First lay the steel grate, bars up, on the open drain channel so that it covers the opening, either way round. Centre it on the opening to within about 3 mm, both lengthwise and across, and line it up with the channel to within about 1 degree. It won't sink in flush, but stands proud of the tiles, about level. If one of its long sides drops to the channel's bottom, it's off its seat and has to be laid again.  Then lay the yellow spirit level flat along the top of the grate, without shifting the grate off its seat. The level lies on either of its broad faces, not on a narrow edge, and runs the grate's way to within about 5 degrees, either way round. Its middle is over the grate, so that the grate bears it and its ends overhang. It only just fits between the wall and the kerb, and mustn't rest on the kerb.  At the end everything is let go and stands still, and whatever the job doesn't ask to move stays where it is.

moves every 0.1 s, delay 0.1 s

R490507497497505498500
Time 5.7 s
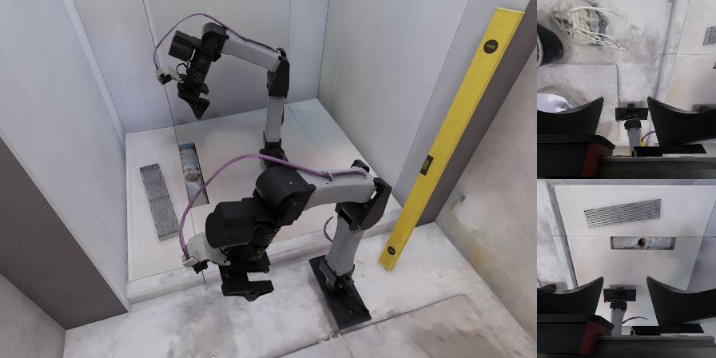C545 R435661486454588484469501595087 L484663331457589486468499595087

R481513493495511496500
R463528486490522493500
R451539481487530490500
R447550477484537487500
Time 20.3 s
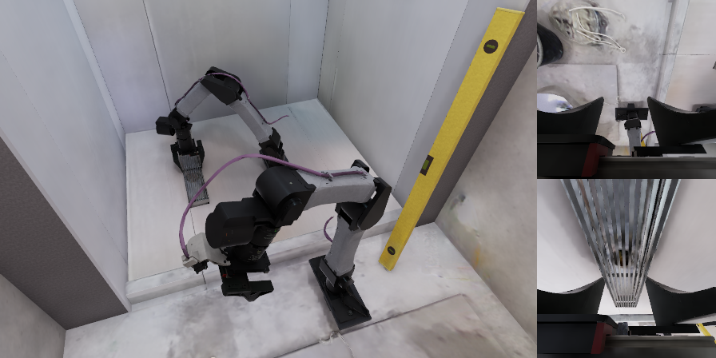C545 R415749507501600500595499530080 L484663331457589486468499595087

R502501500
R502501500
R503504500
R504506500500500498490
R504506500
R505505499
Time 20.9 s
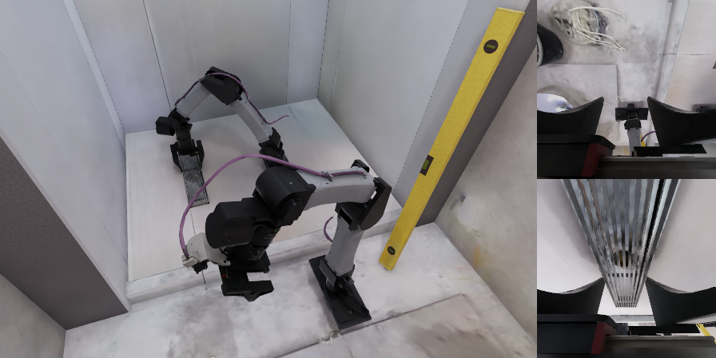C545 R414749507501600500595499530080 L484663331457589486468499595087

R504503500500500498514
R503502500500500499508
R503502500500500499507
R503502500
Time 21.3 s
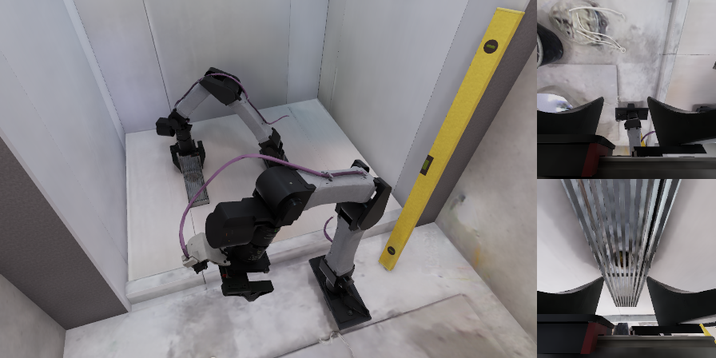C545 R415750507501600499595499530087 L484663331457589486468499595087

R503502500
R503502500
R503501500
R503501500
R503501500
R503501500
R503502500
R503501500
R503501500
R503501500
R502501500
R502501500
R502501500
R502501500
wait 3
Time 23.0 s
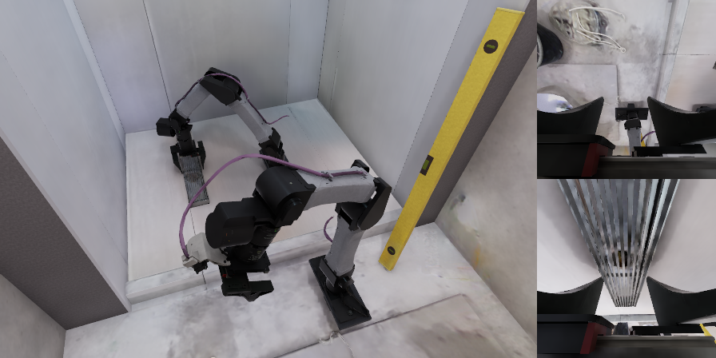C545 R415750507502600499595499530087 L484663331457589486468499595087

hold
R497490501501500502500
R493480502501500505500
R486462503502500511500
R479446504503500517500
R487438481501490517500
R498440458499480514500
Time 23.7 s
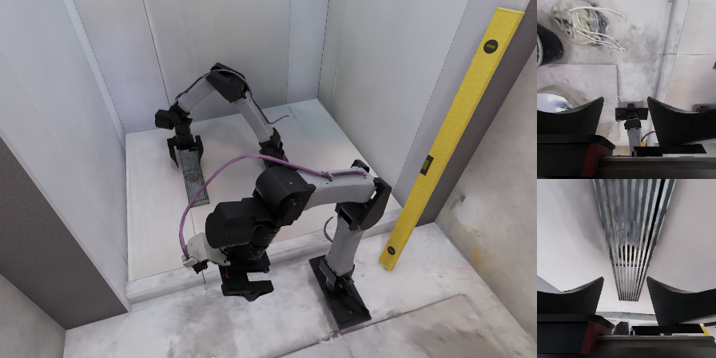C545 R411736507488599501594511531087 L484663331457589486468499595087

R515452434496468508494
R525462423494461504494
R536470423493458501492
R542474425492457500495
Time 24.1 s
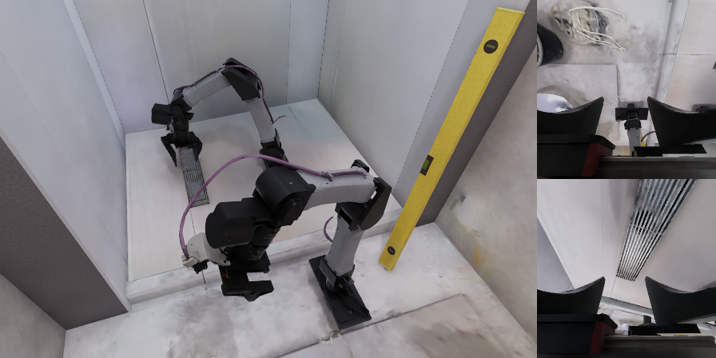C545 R418723484485599494577515562079 L484663331457589486468499595087

R549475430491456500500
R553476434490456499500
R557476439490455499500
R559477443489455500500
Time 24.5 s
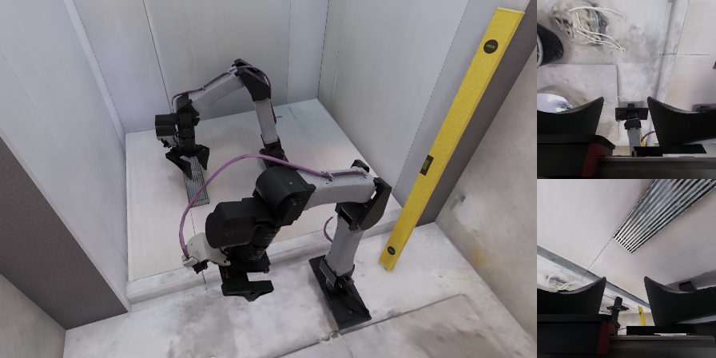C545 R433717465493598484547518586077 L484663331457589486468499595087

R560476448488455501500
R560476452488456501500
R560475456487456501500
R560476458486456501500
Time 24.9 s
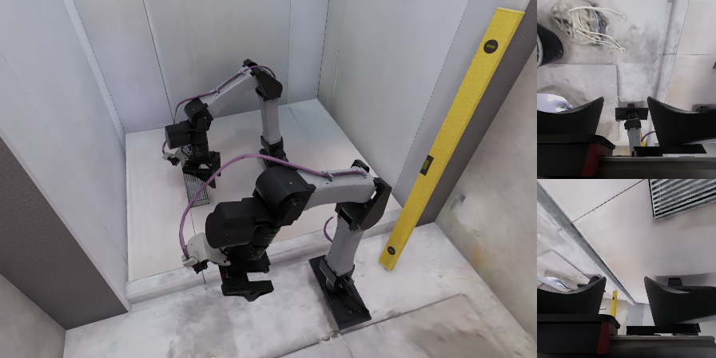C545 R455709447504597474497526597077 L484663331457589486468499595087

R561475462484456501500
R561473464483456501500
R560471466482457501500
R560469467480457502500
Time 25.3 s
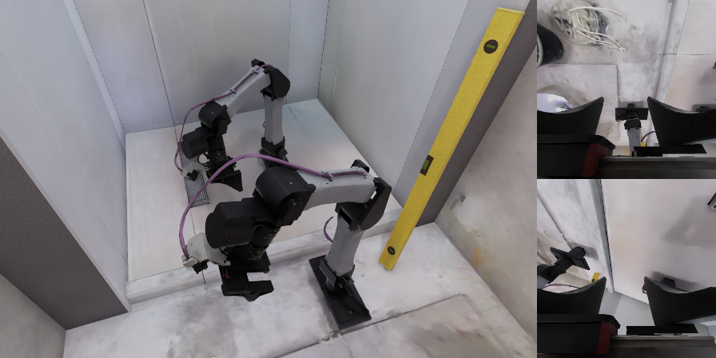C545 R475703436518593468455536582077 L484663331457589486468499595087

R559466468478458502500
R558461468476458502500
R559458470474459501500
R560457473473459501500
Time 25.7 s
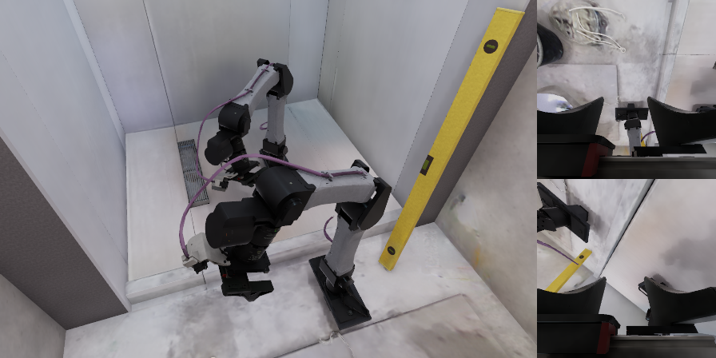C545 R492698429529589464428545553077 L484663331457589486468499595087

R562455476473460499500
R563453477471460498500
R564453480471460497500
R565453483470460496500
